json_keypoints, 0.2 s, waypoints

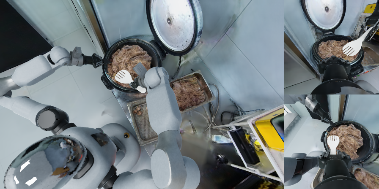R 413 120 357, -7 47 -88, 100 -1 -8, 35. L 428 336 300, 68 -43 -59, -54 -84 0, 0. Camera 223 -134 1219, 20 18 -96, 68 -73 0
{"right": {"points": [421.0, 63.7, 462.2, 385.7, 120.4, 358.8, 440.6, 120.0, 354.5]}, "left": {"points": [346.1, 388.2, 370.4, 422.7, 327.7, 299.9, 433.5, 344.5, 300.0]}}

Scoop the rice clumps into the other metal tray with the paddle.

{"right": {"points": [421.2, 81.3, 464.1, 403.8, 130.9, 355.8, 423.8, 130.6, 354.3]}, "left": {"points": [344.4, 385.1, 358.1, 420.7, 324.6, 287.2, 431.4, 341.5, 287.2]}}
